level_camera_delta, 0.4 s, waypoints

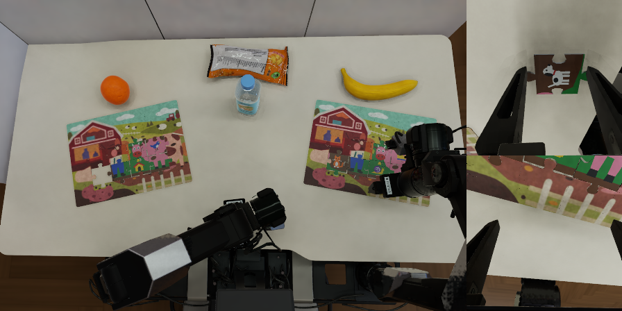R 330 781 72, -1 100 0, 99 1 10, 97. L -33 821 -10, 0 100 1, 10 1 -99, 53. Camera 849, -5 98 19, 100 5 0

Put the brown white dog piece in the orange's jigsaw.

R500500500500500500501 L499505499500500501499
